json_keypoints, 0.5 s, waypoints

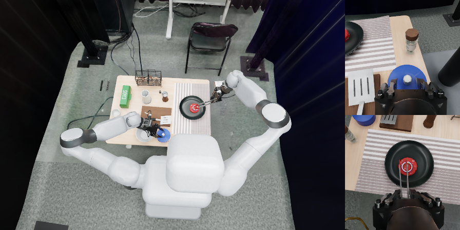R 541 -229 173, -5 27 -96, 99 15 -1, 20. L 311 106 61, -8 -60 -80, -99 14 0, 45. Camera -21 28 1351, 35 1 -94, 5 -100 1
{"right": {"points": [547.2, -262.3, 288.5, 521.1, -232.5, 173.5, 560.7, -226.5, 173.0]}, "left": {"points": [320.3, 177.7, 156.8, 278.3, 110.5, 60.9, 343.0, 101.6, 61.0]}}

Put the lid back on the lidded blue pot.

{"right": {"points": [547.2, -262.3, 288.5, 523.2, -232.2, 173.5, 558.6, -226.8, 173.1]}, "left": {"points": [318.6, 175.3, 151.3, 298.3, 105.5, 55.3, 318.1, 102.7, 55.3]}}
